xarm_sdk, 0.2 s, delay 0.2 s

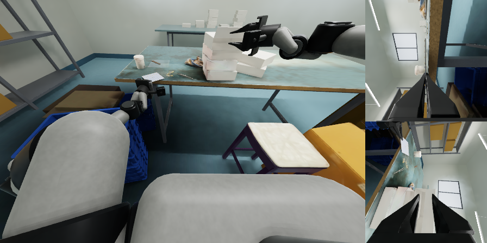R 577 -127 222, 66 74 -16, 12 11 99, 28. L 649 240 6, 99 -12 0, 0 -1 -100, 1. Base. Camera 64 62 304, 69 -1 -73, 0 -100 2
right.set_servo_cartesian([577.3, -126.7, 222.2, 99.4, -0.7, 138.3])
right.set_gripper_position(263)
left.set_servo_cartesian([648.6, 240.5, 6.3, -90.0, -0.3, -97.1])
left.set_gripper_position(11)
base.move(0.0, 0.0, 0.0)

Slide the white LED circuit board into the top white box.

right.set_servo_cartesian([562.1, -119.9, 210.9, 99.2, -0.3, 146.6])
right.set_gripper_position(259)
left.set_servo_cartesian([645.0, 240.1, 19.9, -90.3, -0.5, -97.4])
left.set_gripper_position(2)
base.move(-0.1, 0.0, 0.0)
